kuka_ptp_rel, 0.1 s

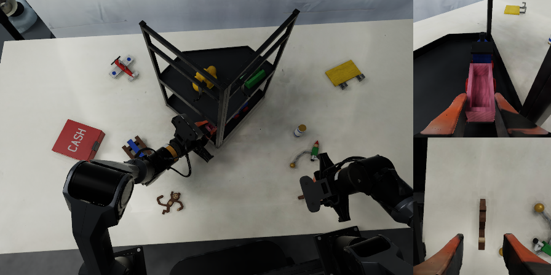R joints 8 72 -32 6 56 -88, 156 -239 101, -1 7 -100, 99 13 0, 43. L joints -25 121 -38 33 -56 -6, 373 32 52, 54 -75 -38, -81 -59 0, 27. Camera 73 59 874, 31 -2 -95, -8 -100 -1

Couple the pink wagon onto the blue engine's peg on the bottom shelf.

R: GRIP(42.8)
L: PTP_REL {A1 -0.02, A2 0.06, A3 0.08, A4 -0.06, A5 -0.07, A6 0.06}
L: GRIP(19.8)
